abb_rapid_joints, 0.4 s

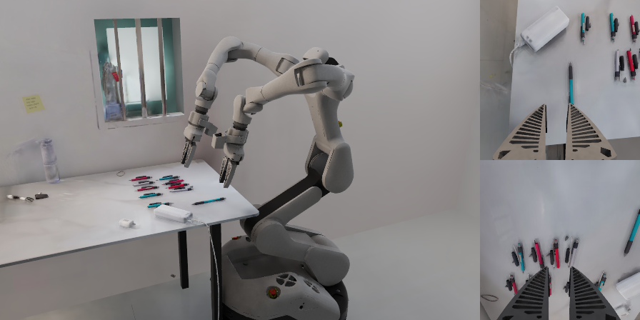R joints 49 -41 -133 -107 -23 23 48, 564 -149 118, 34 2 -94, -7 100 0, 38. L joints -47 47 130 -126 -166 6 56, 460 97 105, 24 -8 -97, 5 -99 9, 39. Camera 975 1682 810, -32 -88 -34, -94 35 0
T_ROB_R: MoveAbsJ [48.9,-41.3,-132.7,-106.7,-23.0,22.9,47.8], vmax, fine, tool0;
T_ROB_R: g_MoveTo 38.2;
T_ROB_L: MoveAbsJ [-47.4,46.9,129.8,-126.1,-165.9,6.3,55.8], vmax, fine, tool0;
T_ROB_L: g_MoveTo 39.3;

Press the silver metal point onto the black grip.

Stop;
